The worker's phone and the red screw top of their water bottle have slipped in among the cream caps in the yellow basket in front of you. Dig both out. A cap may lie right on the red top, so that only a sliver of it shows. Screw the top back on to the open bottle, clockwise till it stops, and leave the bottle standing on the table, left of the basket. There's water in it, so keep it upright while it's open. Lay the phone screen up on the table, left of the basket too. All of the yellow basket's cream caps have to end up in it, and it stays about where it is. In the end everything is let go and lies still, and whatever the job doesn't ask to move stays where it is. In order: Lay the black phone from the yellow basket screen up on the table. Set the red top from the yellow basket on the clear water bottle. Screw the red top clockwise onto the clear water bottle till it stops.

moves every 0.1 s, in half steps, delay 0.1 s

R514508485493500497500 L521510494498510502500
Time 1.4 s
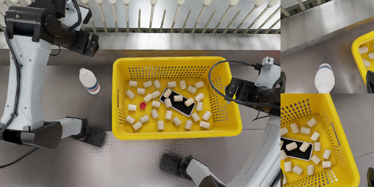C572 R585629293512590543595502470098 L457631340519589541592499460098

R527518469487502496500 L545520488497520507500
R544528451480502493500 L564530482496528509500
R553534444476500492500 L566530482498530511500
R553532444476498490500 L560526485498528511500
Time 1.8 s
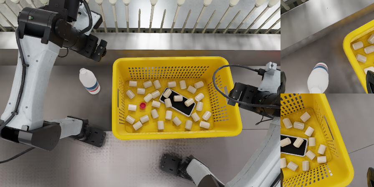C572 R591632287514592535594499466098 L467635338522591534585499447098

R547530447478496490500 L562528485498530511500
R544528449478496490500 L568532485498532513500
R537524457480496491500 L563534486498528511500
R530518464484496493500 L563536486498528513500
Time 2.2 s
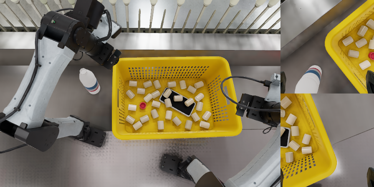C572 R598637279518595525593491466098 L479640334523593529574502433098

R525516471487496494500 L565536486498530513500
R520512476489496496500 L563534486498528513500
R514508485491496498500 L562538485496530513500
R509504492496496499500 L566540482498532513500
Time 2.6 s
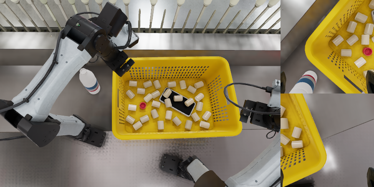C572 R601639275520596520594488467098 L491645330523595522560504420098

R505502495 L562538485498530511500
R504502497 L562540483498532513500
L566540482498532513500
L564536482500532512500
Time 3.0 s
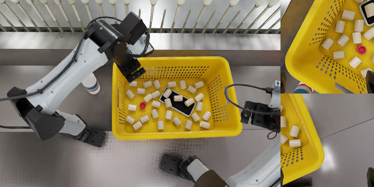C572 R601639275520596520594488468098 L503652326520597515545505411098

L564536482500532510500
L570532483502534510500
L568528485501532508500
L573524487501532506500
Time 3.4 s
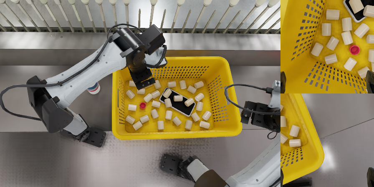C572 R601639275519596520594488468098 L512659322515598510530505405098

L577522488503534504500
L577520486503534504500
L578524484503534504500
L580524483503536504500
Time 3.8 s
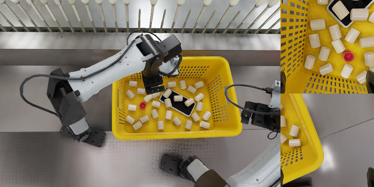C572 R601639275519596520594488468098 L523665318512599505514504401098

L578522484503534504500
L580526481501534504500
L582528479501536504500
L575528478499536504500
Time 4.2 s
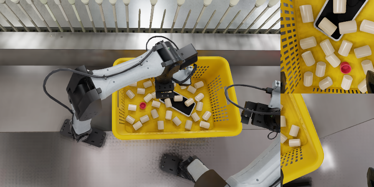C572 R601639275519596520594488468098 L535670315510599503496504400098

L573532476499536506500
L573534474499538506500
L566534474499536504500
L564540472499540506500
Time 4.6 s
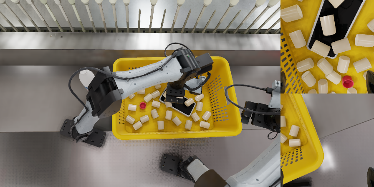C572 R601639275519596520594488468098 L547677311506600501478502403098

L562540472497542507500
L553534476499536504500
L543536478497536507500
L535532481497536507500
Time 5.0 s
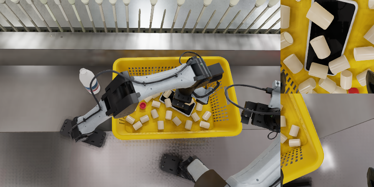C572 R601639275519596520594488468098 L555684307501600499459499409098

L530526488497530505500
L519528490496522503500
L513526492498516500500
L513524492498512500500
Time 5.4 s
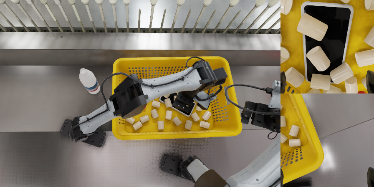C572 R601639275519596520594488468098 L557687306498600498450497413098

L508530490498510500500
L506530491496508503500
L502532489496506503500
L502530489496506503500
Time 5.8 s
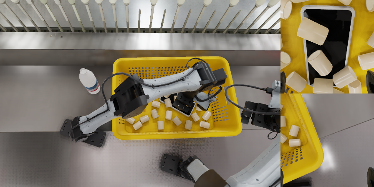C572 R601639275519596520594488468098 L558689306498600498448498415098

L502532489496504503500
L502528491
L502526491
L502522489
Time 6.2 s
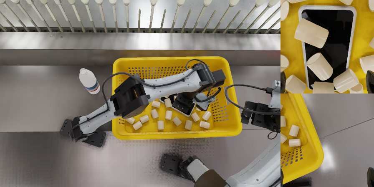C572 R601639275519596520594487468098 L558692306498600498448498415098

L502518489
L502518489
L502518489
L502518489
L502516489
L502516491
L502516491
L502516491
L502516491
L502516489
L502516491
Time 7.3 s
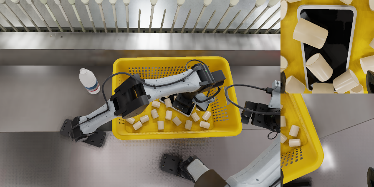C572 R601639275519596520594487468098 L558692306498600498447498415098

L502514489
L502512491
L502512491
L502512491
L502512491
L502512491
L502510491
L503506495
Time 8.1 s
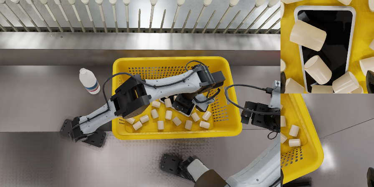C572 R601639275519596520594487468098 L558694305497600497447496415098

hold
hold
hold
hold
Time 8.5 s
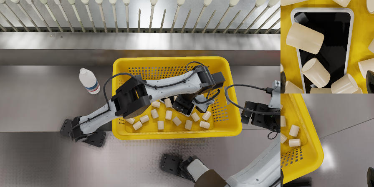C572 R601639275519596520594487468098 L558694305497600497447496416098

hold
L508502501
L516504499502502500500
L516518499
L512524500
L506520501
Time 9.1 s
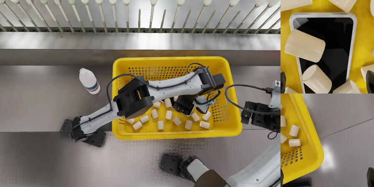C572 R601639275519596520594487468098 L561697304498600497446497416098

L494526501
L492528501
L492528499
L492524499
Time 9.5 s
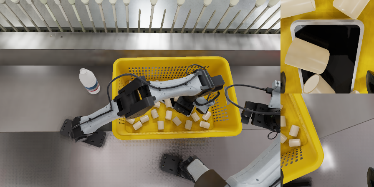C572 R601639275519596520594487468098 L561701304499600497446497416098

L492522499
L492518499
L492518499
L492520501
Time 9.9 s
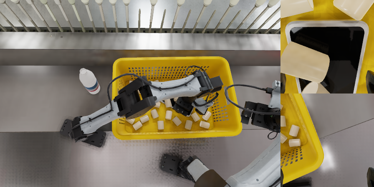C572 R601639275519596520594487468098 L561703304499600497446497416098

L492516501
L492510499
L494506501
L494504501
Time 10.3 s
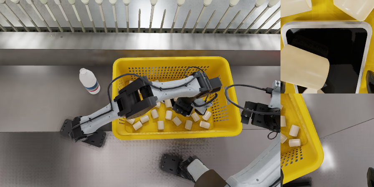C572 R601639275519596520594487468098 L561705304498600497446496416098

L494504501
L494504501
L494504501
L494504501
L494504501
L494504501
L496502501
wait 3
L498500502500500500492
L498500502500500500492
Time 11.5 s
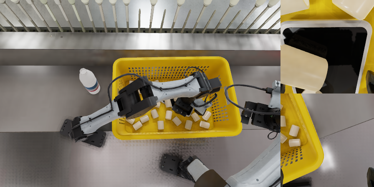C572 R601639275519596520594488468098 L560705304498600497446496416095

L498500502500500500484
L498500502500500500484
L498500502500500500484
L498500502500500500484
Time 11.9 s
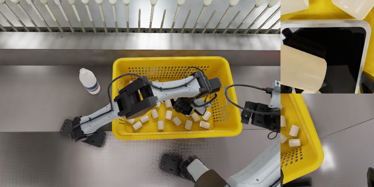C572 R601639275519596520594487468098 L560705304497600497446496416082

L498500502500500500492
L498500502500500500492
L498486500500500498492
L498470500501500496490
